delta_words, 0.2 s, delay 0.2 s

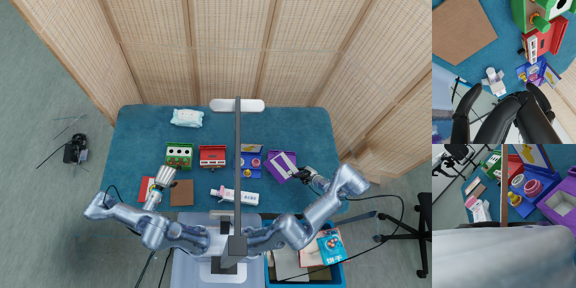R 394 1217 465, -92 31 24, 39 61 69, 6, tips -4 101 104, -23 107 135, -25 80 84, -39 82 69, -57 80 62. L -190 1197 448, 67 72 15, 27 -43 86, 63, tips 33 84 127, 56 135 144, 46 80 85, 53 84 62, 67 80 48. Camera 1366, 0 88 47, 100 0 0

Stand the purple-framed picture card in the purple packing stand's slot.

R right 19 up 19 away 59 tipaway 10 ccw 11 tipright 11 close 6t500500500i500500500 L right 0 open 4t500500500i500499500
